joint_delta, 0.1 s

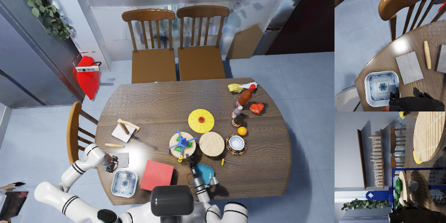R joints -30 123 -131 -62 6 -55 84, 311 -122 122, 96 28 0, 0 0 -100, 7. L joints -34 -62 112 107 100 94 62, 270 295 170, 0 0 -100, 94 -33 0, 42. Camera 71 -10 1302, 42 -1 -91, -5 -100 -2

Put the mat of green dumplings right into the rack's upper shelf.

R527491473510558496468493 L500500500500500500500501
